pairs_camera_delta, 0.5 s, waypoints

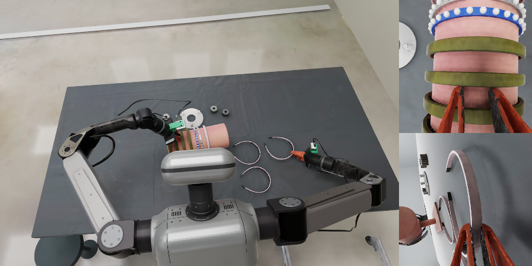R 487 109 1259, -72 -23 65, 38 66 65, 8. L -100 21 1121, 48 33 81, 22 85 -48, 22. Camera 1200, -2 -48 -88

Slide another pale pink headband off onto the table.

R: position x=+0 y=+0 z=+0 rotation rx=+0.0 ry=+0.2 rz=-0.4 grip=+14 | L: position x=-1 y=+2 z=+4 rotation rx=+0.0 ry=-0.7 rz=+0.0 grip=-1
